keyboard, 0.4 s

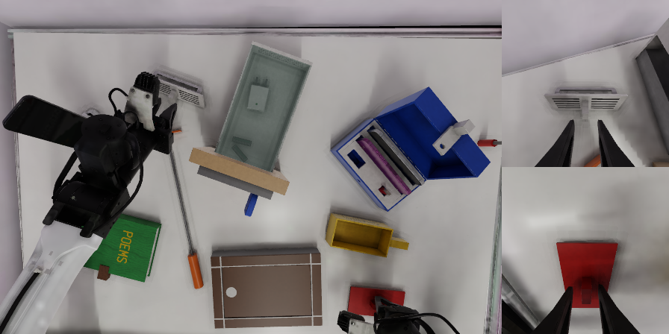R 278 569 -369, 1 100 -1, 8 1 100, 36. L -188 541 79, 25 67 69, 94 1 -35, 31. Camera 599, -2 100 -8, 100 2 0

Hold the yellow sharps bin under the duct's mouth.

R> d13 r54 w37 i3 e1 j14 L> x1
